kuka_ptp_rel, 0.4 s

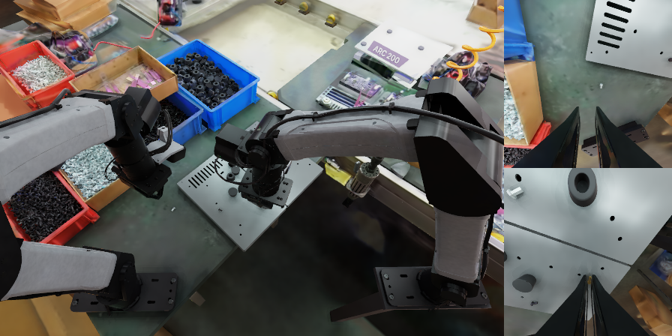R joints 61 119 85 -56 0 84, 186 27 29, 0 0 -100, -39 -92 0, 8. L joints -10 78 48 -62 0 22, 198 274 74, -2 1 -100, -54 -84 1, 24. Camera -91 62 614, 54 -1 -84, -2 -100 0

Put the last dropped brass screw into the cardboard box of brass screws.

R: PTP_REL {A1 0.06, A2 0.05, A3 0.72, A4 -0.86, A5 -0.01, A6 0.06}
R: GRIP(0.0)
L: PTP_REL {A1 -4.29, A2 -0.73, A3 -1.63, A4 0.91, A5 0.00, A6 -5.59}
L: GRIP(24.2)
